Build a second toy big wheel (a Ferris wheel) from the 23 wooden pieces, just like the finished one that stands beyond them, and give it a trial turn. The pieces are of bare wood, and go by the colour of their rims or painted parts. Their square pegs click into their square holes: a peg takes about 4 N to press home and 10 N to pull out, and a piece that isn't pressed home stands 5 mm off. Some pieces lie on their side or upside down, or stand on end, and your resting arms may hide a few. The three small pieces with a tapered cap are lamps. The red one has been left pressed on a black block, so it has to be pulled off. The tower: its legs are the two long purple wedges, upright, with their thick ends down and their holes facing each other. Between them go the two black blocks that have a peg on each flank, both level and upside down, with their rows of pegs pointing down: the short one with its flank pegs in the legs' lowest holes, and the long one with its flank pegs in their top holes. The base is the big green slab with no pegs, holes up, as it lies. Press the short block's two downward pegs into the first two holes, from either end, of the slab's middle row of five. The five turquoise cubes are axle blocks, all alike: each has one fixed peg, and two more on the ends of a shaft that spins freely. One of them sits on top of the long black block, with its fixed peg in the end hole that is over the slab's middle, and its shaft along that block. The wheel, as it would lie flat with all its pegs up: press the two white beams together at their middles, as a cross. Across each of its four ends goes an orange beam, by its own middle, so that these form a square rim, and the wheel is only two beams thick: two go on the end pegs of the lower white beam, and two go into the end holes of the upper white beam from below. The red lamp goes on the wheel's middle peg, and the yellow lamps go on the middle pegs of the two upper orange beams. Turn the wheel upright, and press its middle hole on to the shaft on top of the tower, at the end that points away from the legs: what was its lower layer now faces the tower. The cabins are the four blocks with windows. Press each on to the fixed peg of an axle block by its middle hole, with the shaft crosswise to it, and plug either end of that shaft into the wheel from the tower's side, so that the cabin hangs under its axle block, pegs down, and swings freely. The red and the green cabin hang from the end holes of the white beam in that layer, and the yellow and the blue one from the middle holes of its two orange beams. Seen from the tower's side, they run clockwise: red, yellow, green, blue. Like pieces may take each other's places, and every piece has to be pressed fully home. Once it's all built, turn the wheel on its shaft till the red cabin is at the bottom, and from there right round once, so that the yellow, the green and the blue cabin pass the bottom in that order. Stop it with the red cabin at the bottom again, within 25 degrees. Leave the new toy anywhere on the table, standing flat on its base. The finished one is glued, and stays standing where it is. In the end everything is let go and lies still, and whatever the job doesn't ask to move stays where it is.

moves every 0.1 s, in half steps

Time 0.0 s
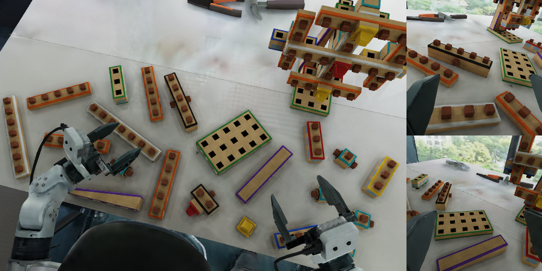C568 R538628274464505593593491536083e542633187 L460646306576508565565481426083e423643229

R528502490489504498500 L474496495496498509500
R556502477481506498500 L449492491489496517500
R576500471475508497500 L432484488486496521500
R581498470475510497500 L430480489488496521500
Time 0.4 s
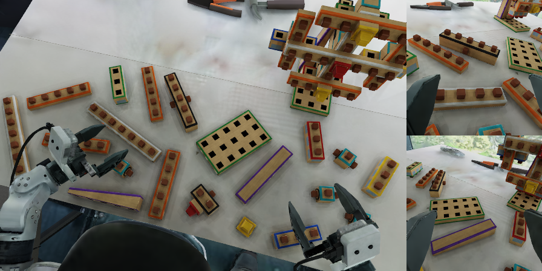C568 R547629270468517593594493534083e546628185 L451645304573521565568484429083e418639228

R581496470475510497500 L428480489488494521500
R583496469475512497500 L428480487488494521500
R585496469475512497500 L428480487488494521500
R585496469475512497500 L426478490488494521500
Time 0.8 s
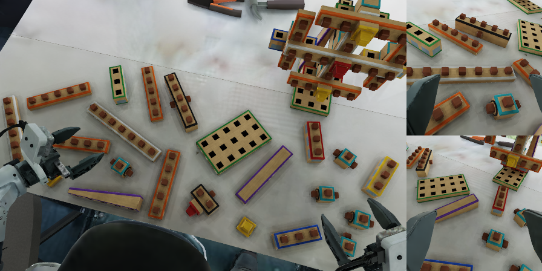C568 R560630264473534590595496530083e551620184 L439643302568536564572488431083e412631226

R587494468475512497500 L422480491486492521500
R587494466475512497500 L420480491486492521500
R587494466475512497500 L420480491489492523500
R583496469476512495500 L425480492491492523500
